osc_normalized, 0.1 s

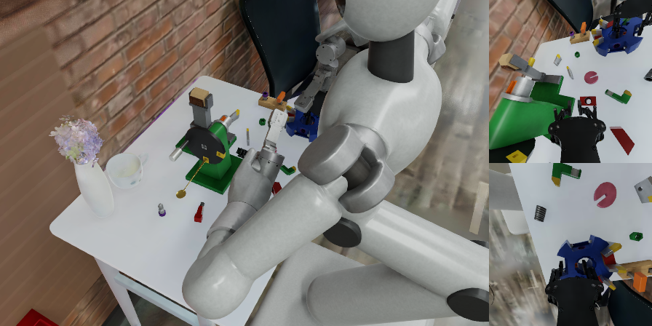R 217 -320 45, 0 14 -99, 99 -11 -1, 48. L 322 -65 74, 48 -62 -62, -87 -30 -38, 16. Camera -76 710 983, 32 -60 -73, -88 -47 0

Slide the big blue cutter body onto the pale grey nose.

[0.000, -0.002, -0.002, -0.009, -0.007, 0.002, 0.82, 0.000, 0.000, 0.000, 0.000, 0.000, 0.000, 0.51]
